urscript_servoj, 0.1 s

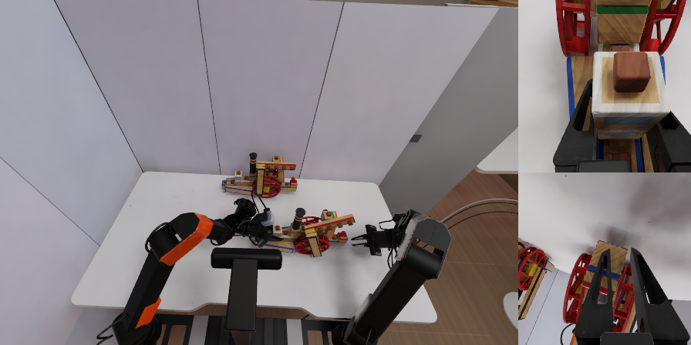R joints -35 114 -73 55 42 44, 293 -398 39, 26 59 -77, -94 -1 -33, 15. L joints -45 125 -67 -29 -39 21, 296 -109 66, 3 -92 -40, -100 -3 1, 31. Camera -100 -13 808, 70 -1 -72, 3 -100 4
servoj([-0.6105, 1.9944, -1.2668, 0.9661, 0.7268, 0.7762]) # right
rq_move(214) # right
servoj([-0.7922, 2.1795, -1.1766, -0.5130, -0.6765, 0.3721]) # left
rq_move(172) # left

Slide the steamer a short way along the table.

servoj([-0.6124, 1.9892, -1.2563, 0.9582, 0.7317, 0.7802]) # right
rq_move(213) # right
rq_move(254) # left
